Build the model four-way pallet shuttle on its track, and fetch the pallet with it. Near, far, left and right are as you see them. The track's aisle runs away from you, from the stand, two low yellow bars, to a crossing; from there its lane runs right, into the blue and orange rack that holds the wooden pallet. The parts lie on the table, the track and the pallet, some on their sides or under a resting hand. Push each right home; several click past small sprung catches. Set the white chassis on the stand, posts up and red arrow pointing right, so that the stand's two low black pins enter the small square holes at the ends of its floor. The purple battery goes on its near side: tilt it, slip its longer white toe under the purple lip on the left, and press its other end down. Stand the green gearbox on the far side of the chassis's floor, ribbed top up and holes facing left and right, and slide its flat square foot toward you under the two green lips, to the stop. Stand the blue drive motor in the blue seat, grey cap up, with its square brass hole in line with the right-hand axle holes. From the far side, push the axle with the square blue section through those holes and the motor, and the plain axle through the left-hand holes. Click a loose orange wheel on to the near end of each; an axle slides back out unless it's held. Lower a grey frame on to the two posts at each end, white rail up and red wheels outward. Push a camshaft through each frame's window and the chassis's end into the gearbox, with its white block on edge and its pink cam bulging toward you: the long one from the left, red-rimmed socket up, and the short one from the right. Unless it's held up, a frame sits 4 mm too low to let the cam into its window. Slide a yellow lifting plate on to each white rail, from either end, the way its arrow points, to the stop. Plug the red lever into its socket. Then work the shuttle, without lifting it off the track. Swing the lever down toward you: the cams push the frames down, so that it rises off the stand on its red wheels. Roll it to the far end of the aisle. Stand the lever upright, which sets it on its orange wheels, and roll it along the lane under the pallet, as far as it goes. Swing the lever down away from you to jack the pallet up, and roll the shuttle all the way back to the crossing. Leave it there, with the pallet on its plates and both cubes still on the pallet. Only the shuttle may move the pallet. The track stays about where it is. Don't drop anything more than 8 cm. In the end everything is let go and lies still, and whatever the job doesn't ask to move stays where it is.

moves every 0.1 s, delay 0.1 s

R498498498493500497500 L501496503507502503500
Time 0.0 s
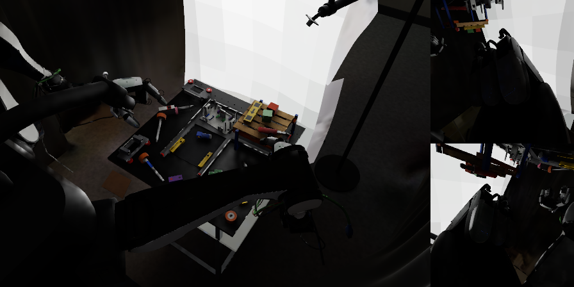C550 R531700398419529551458533415095 L446701448573524436568482571095

R497497496485501493500 L502490507514504507500
R497492494482501489500 L503486509516505508500
R499488493483502488500 L502485511517505507500
R499487492484502487500 L501487510517505508500
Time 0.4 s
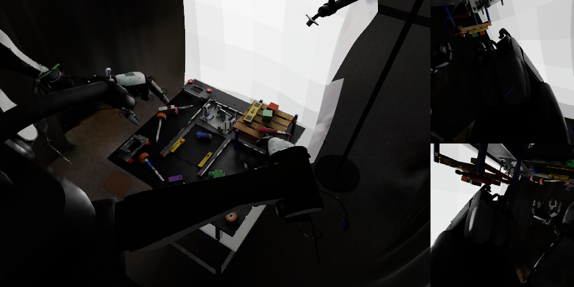C550 R528700397423547544460519410095 L448698450565544438575475561095

R498487491484501486500 L501487509516505508500
R497487490485500486500 L501488509516505508500
R497487489487500486500 L501489510517504508500
R496488488488499486500 L502489510517504508500
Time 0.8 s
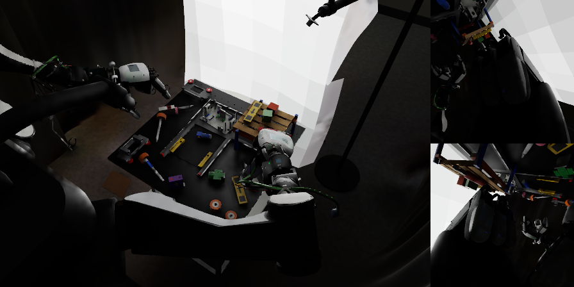C550 R526696395434568532463508407095 L448695453554565446583471548095

R494488488488498486500 L502489508516505507500
R495489489488496485500 L502491509517505507500
R493490490488495486500 L501492509517505508500
R491491491488494488500 L502492508516505508500
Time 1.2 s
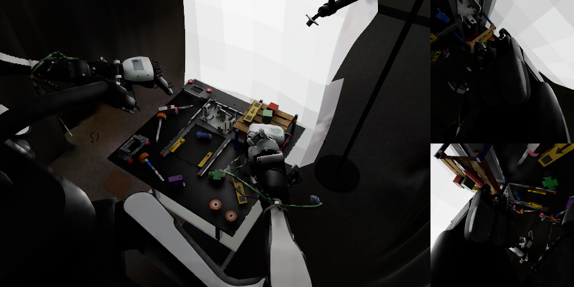C550 R523692391448584516469499405095 L450692456542581459589471534095

R492492492488492486500 L502492509517505508500
R492494494488491487500 L502493509517505508500
R492495495488490487500 L502494509517505508500
R493495496488490486500 L503495508518505508500
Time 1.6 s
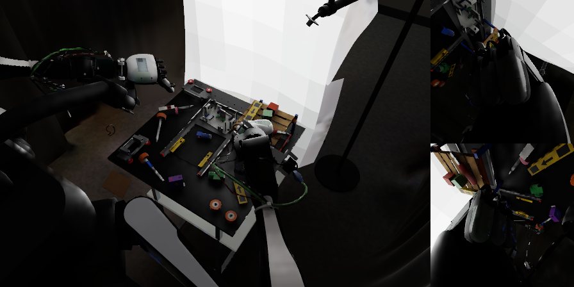C550 R521689388464593497479489403095 L450689459530593477595475521095

R494495497488490486500 L503495508518505508500
R494496498487489486500 L503495507517505508500
R495496498487489486500 L503495508517506508500
R495496499487489486500 L504496508517506508500
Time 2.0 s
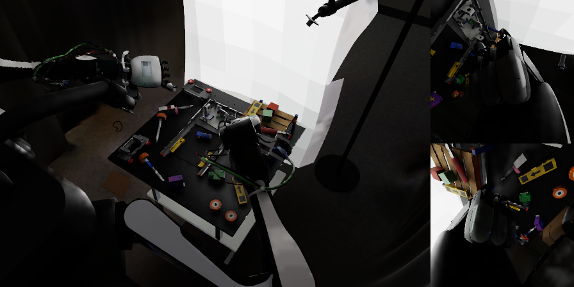C550 R520688387482596478488476404095 L451688462518598497598482509095

R495497499487490486500 L504496509518506508500
R496498500492493491500 L503497505511504505500
R498499501497496496500 L502497504511503505500
L502497507515504506500
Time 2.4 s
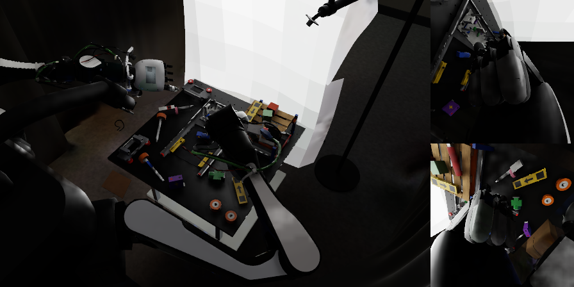C550 R518687387496594467494467406095 L452688464510598515600490500095

R501501497 L502498504510503504500
R502501497 L503499503509504505500
R502501498 L502499507514504507500
R502501498 L502499505511503505500
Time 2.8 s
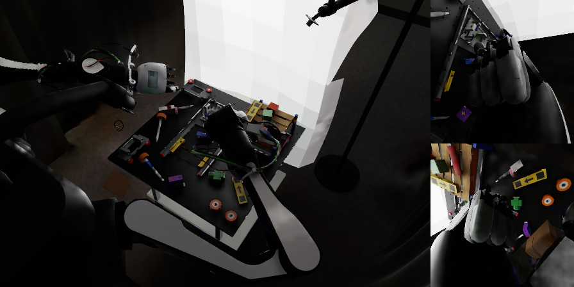C550 R518687387496594467494467406095 L453687467504595531600498493095

R502501498 L501500501503501502500
R502501498
R502500498 L499498502
R501501498 L500498502
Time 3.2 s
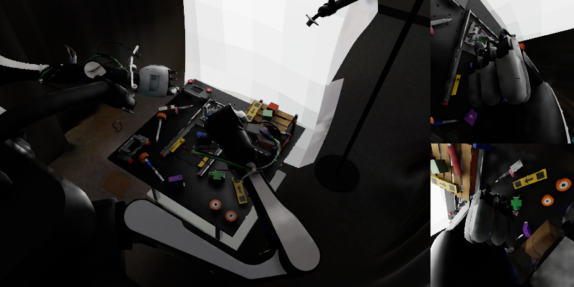C550 R518687387497594467494467406095 L453688466502594533600500492095

R501500498 L500498502
L500498501
L499498501
L499499502
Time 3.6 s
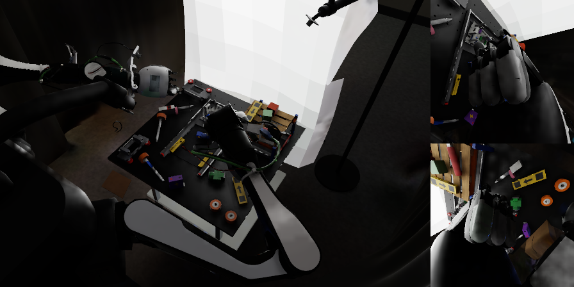C550 R518687387497594467494467406095 L453688466502594534600501492095

L499499502
L499499502
L499498501
L499498501
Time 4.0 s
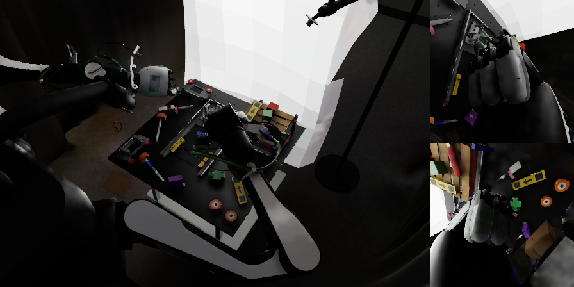C550 R518687387497594466494466406095 L453688466502594534600501492095

L499499502
L499499502
L499499502
L499498502
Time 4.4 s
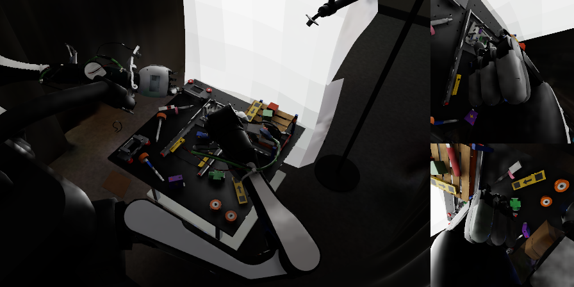C550 R518687387497594466494466406095 L453688466502594534600501492095

L499498502
L499499501
L499499501
L499498502
L499498502
L499499502
L499499502
L499498502
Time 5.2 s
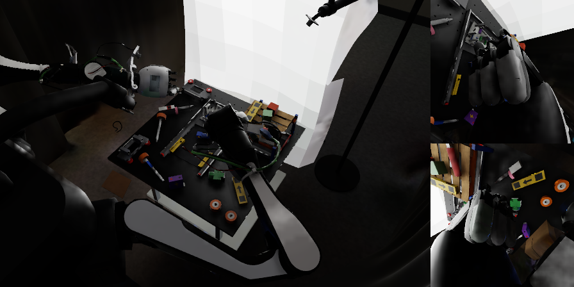C550 R518687387497594466494466406095 L453688466502594534600501492095

L499499502
R498503515502504501489 L499499502
R496505529505507501489 L499499501
R494506540506507500492 L499499501
R494503529504503500500 L499498502
R493504529504502500487 L499498502
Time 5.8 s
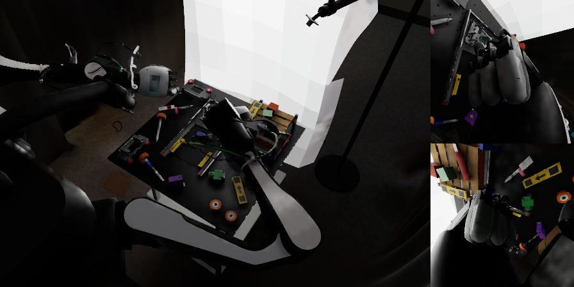C550 R518689397492596473484472405086 L453688466502594534600501491095

R493507534505505501487 L499499502
R493509540505506500491 L499498502
R493506529504503499500 L499499501
R492506528504503500488 L499499501
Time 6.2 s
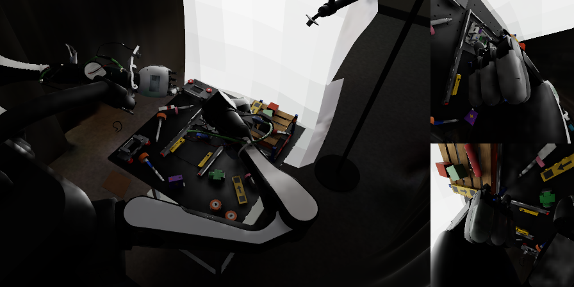C550 R517691408489597480475477406075 L453688466502594534600501492095

R491509533505506501487 L499499502
R493510539505507500491 L499498502
R492507528503502500500 L499498502
R490508528504502500489 L499498502
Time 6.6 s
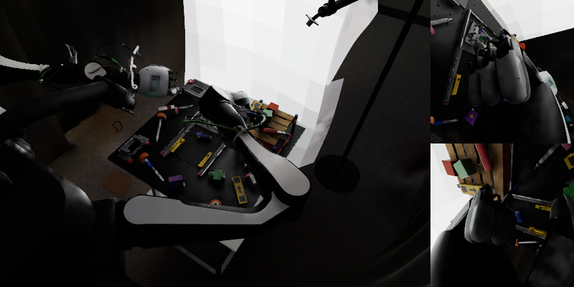C550 R515694419486598487467483407064 L453688466502594533600501492095

R491511532505506501489 L499499502
R493511532504505500492 L499499502
R490511534505505501492 L499499501
R489513536505506501493
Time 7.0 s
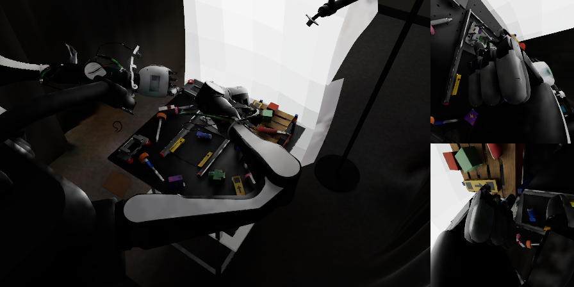C550 R514698430482598495458488410054 L453688466502594533600501491095

R492509525503503500495 L499498502
R490510526503502500500 L499498502
R490512531505505502500 L499499502
R492512529504505501500 L499499502
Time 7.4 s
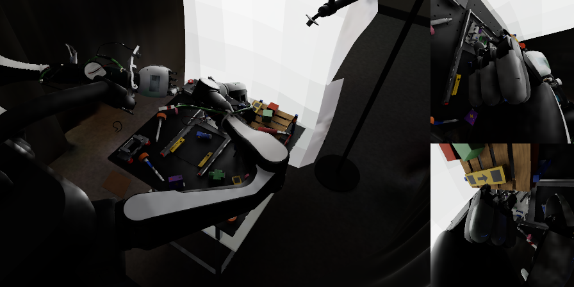C550 R512702440481598502451492413050 L453688466502594533600501492095

R490513530504504500500 L499499502
R489515533505505501500 L499498502
R489516532504505501500 L499498501
R489512525503503501500 L499499501
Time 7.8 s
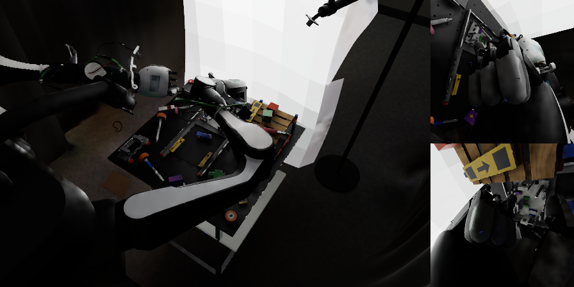C550 R511707451480598510443497418050 L453688466502594533600501491095

R489510521503503501500 L499499502
R491509519502502501500 L499499502
R492509516502502500500 L499498502
R492507513 L499498502
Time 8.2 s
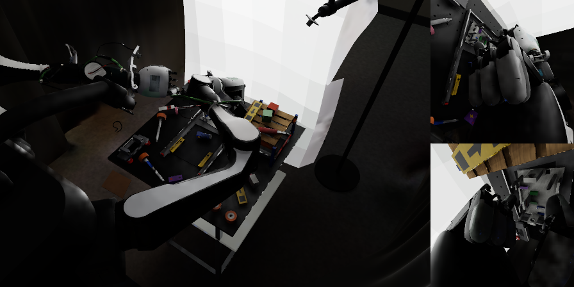C550 R510710458480597514439499421050 L453688466502594533600501491095

R493506510501501500500 L499499502
R494505509 L499499502
R495505509501501501500
R495505509502501501500 L499498501
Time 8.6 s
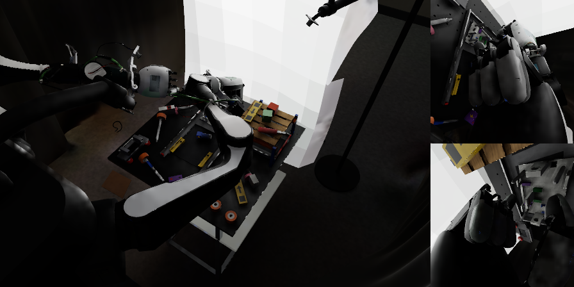C550 R509712461480597516437500422050 L453688466502594534600501491095

R495505508 L499498501
R495504506 L499499502
R495502504 L499499502
R496501502 L499499502
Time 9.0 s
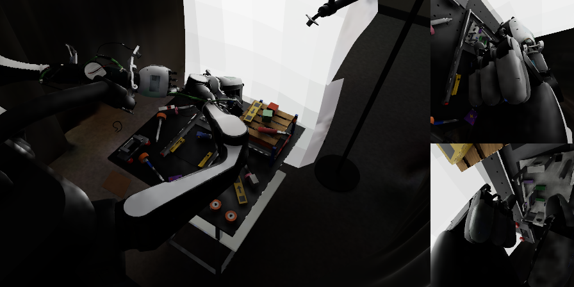C550 R508713463480597517437501423050 L453688466502594533600501491095

R497501501 L499498502
R497501501 L499498502
R497500501 L499499501
R498501501 L499499501
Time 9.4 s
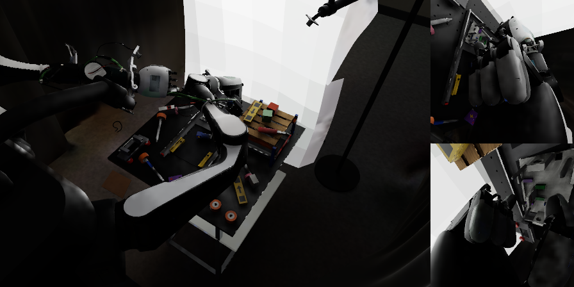C550 R508713464480597517437501422050 L453688466502594533600501491095

R498501501 L499499502
R497500501 L499498502
R497501501 L499498502
R497501501 L499499502
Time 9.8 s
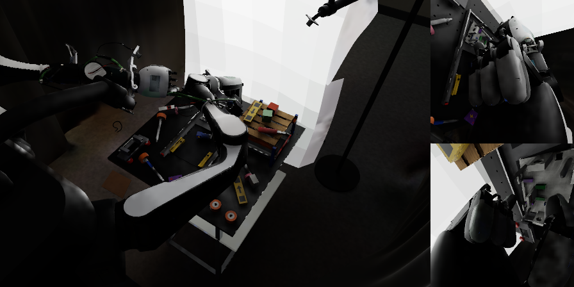C550 R508713464480597517437501423050 L453688466502594534600501491095

R497501500 L499499502
R498501500 L499499501
R498500501 L499499501
R498501501 L499498502
R498501501 L499498502
R498500500 L499499502
R498501500 L499499502
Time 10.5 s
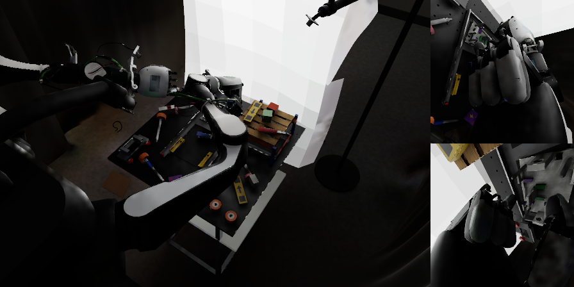C550 R508713464480597517437501422050 L453688466502594533600501491095

R498501501 L499499502
R498501501 L499499501
R498501500 L499498501
R497501500 L499498501
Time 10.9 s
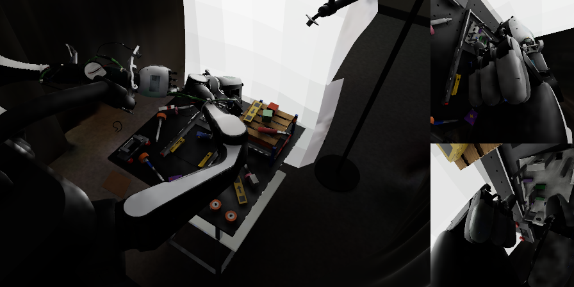C550 R508713464480597517437501422050 L453688466502594533600501491095

R498501501 L499499502
R498501501 L499499502
R498500500 L499499502
R498501500 L499498502
R497504505495501495466 L499498502
